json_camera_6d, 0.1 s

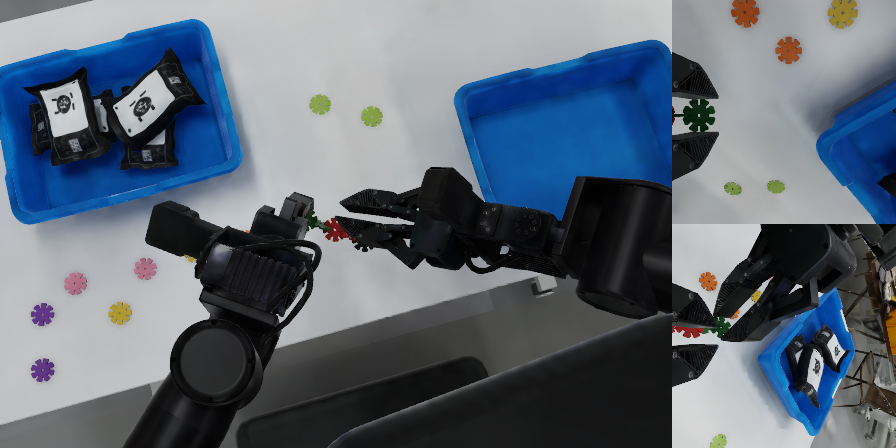R 18 -11 890, -78 -12 61, 33 -91 24, 15. L -49 -5 932, 16 -23 96, 30 -91 -27, 31. Camera 1008, 0 -22 -97
{"right": {"position": [0.018, -0.011, 0.890], "rotation": [-0.531, -0.386, -0.754, 0.330, -0.914, 0.236], "gripper": 0.015}, "left": {"position": [-0.049, -0.005, 0.932], "rotation": [-0.940, -0.331, 0.078, 0.299, -0.914, -0.275], "gripper": 0.031}}

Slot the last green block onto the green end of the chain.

{"right": {"position": [0.018, 0.001, 0.892], "rotation": [-0.567, -0.295, -0.769, 0.328, -0.937, 0.118], "gripper": 0.016}, "left": {"position": [-0.041, -0.012, 0.928], "rotation": [-0.941, -0.329, 0.079, 0.311, -0.933, -0.183], "gripper": 0.015}}
